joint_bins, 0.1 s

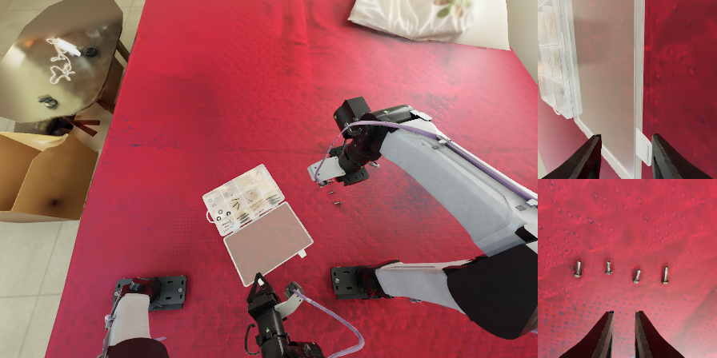R joints 13 96 74 -68 0 -92, 291 -244 122, 0 -1 -100, 96 26 0, 14. L joints -107 126 85 -78 -39 -51, 13 -8 57, 71 18 -69, -62 -32 -72, 33. Camera 108 -32 633, 34 -2 -94, -5 -100 0

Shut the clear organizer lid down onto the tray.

128 128 128 128 128 128 36 129 117 122 132 129 139 91
